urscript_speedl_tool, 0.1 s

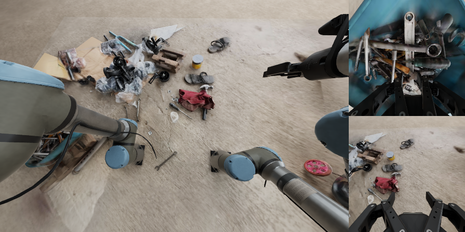R 389 329 269, 3 87 49, 100 0 -7, 87. L -785 584 102, 0 100 1, -13 0 99, 44. Camera 760, -3 95 30, 100 3 0

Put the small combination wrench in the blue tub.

speedl(in_tool([0.000, 0.000, 0.000, 0.00, 0.00, 0.00]), a=5) # right
rq_move(1) # right
speedl(in_tool([-0.036, 0.006, -0.206, 0.00, 0.00, 0.00]), a=5) # left
rq_move(127) # left
